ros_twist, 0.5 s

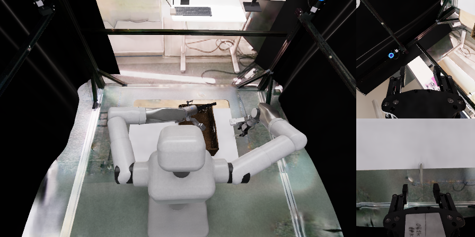R 382 -445 88, -1 16 -99, 100 0 -1, 46. L 460 -201 314, 47 -83 -32, 32 49 -81, 50. Camera -178 34 1276, 49 -3 -87, -1 -100 2

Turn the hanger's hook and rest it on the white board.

right_twist: {linear: {x: 0.001, y: 0.015, z: 0.040}, angular: {x: 0.00, y: 0.01, z: 0.00}}
right_gripper: {position: 0.056}
left_twist: {linear: {x: 0.000, y: 0.000, z: 0.000}, angular: {x: 0.00, y: 0.00, z: 0.00}}
left_gripper: {position: 0.050}
